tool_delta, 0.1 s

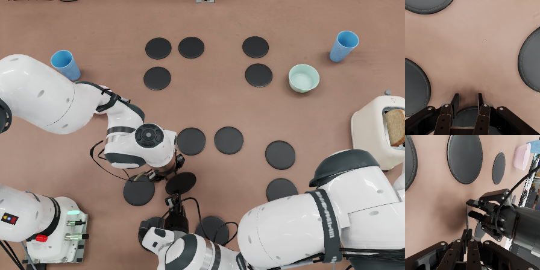R -99 961 159, -6 56 83, -29 -80 52, 5. L -134 1021 240, 3 100 -4, 83 0 56, 36. Camera 1032, -1 93 36, 100 2 0

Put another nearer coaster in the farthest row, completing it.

R499502501500499500495 L500500500500500500499
